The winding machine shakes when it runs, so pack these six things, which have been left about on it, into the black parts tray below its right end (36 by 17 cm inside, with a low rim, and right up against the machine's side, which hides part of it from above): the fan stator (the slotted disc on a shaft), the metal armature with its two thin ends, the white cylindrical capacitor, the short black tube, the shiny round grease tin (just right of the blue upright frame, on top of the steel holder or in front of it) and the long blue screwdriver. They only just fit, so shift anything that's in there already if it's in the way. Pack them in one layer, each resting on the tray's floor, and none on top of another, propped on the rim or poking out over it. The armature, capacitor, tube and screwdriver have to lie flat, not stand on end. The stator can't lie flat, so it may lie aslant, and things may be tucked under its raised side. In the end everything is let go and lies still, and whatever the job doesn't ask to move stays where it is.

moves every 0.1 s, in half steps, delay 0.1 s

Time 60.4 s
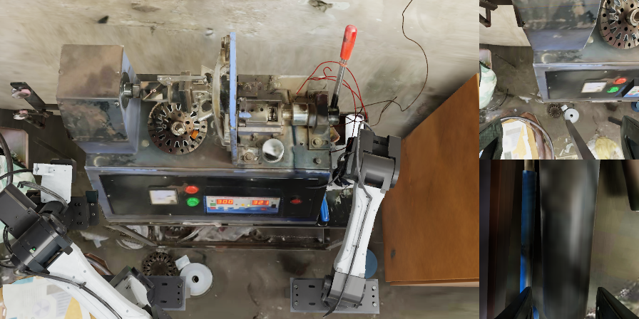C575 R570904339487599511598511517045 L416764304502583556600498498083

R529408490508500503512
R545400481514500503512
R557388452512500505535
R562380434512498505530
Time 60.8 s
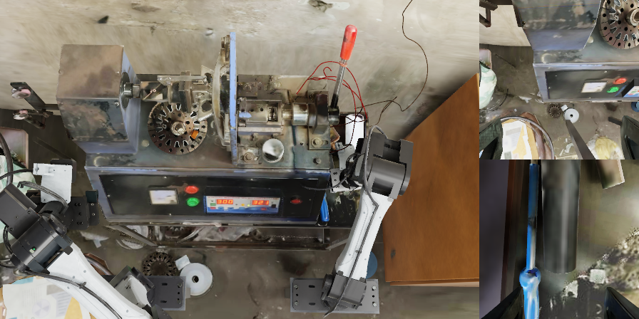C575 R574892334485598512598513516064 L416764304502583556600498498083

R547362429512496503515
R527348430512492501500
R488340443508492497500
R457338453504492494500
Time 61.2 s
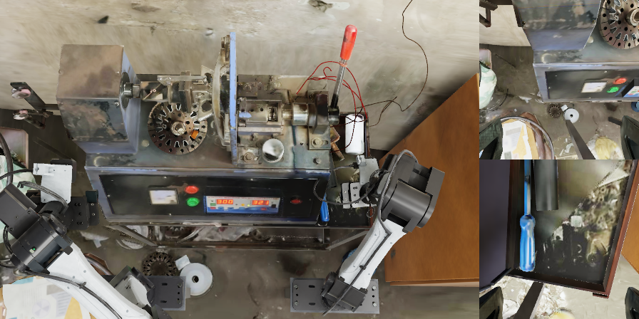C575 R581871322485597518598513513086 L416764304502583556600498498083

R424346467500494494500
R406354472494498494500
R393364485490502495500
R389370492486508495500
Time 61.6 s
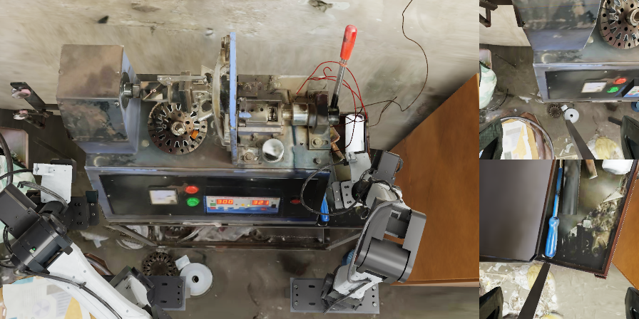C575 R569845321488597523597507521086 L416764304502583556600498498083

R388378506483512493500
R389380520485516491500
R390388528487518491500
R392396531487520491500
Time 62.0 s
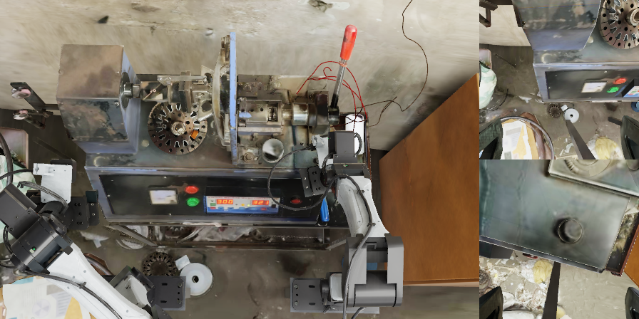C575 R547825326490597520597505525086 L416764304502583556600498498083

R406414534489520491500
R416430534489520489500
R434450529489518489500
R444462530491516489500
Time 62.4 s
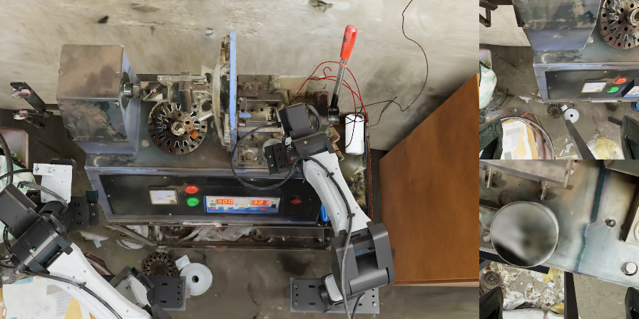C575 R528811335492598518597504522086 L416764304502583556600498498083

R465486522495512490500
R483504517497510492500
R499506508500508494500
R505496510502506494500
